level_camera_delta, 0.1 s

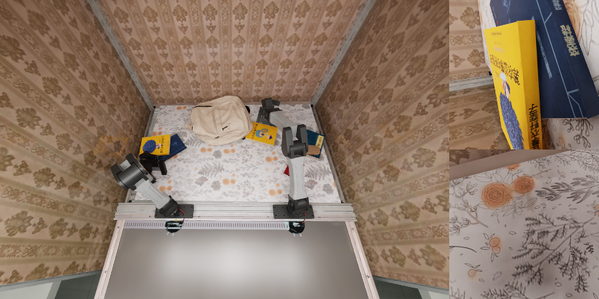R 237 938 728, 17 79 59, 95 2 -30, 74. L -510 922 494, -2 39 92, -3 92 -39, 55. Camera 956, -3 87 50, 100 4 0

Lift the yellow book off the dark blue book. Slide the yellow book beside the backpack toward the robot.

R488510429475496505500 L497505519498497497501
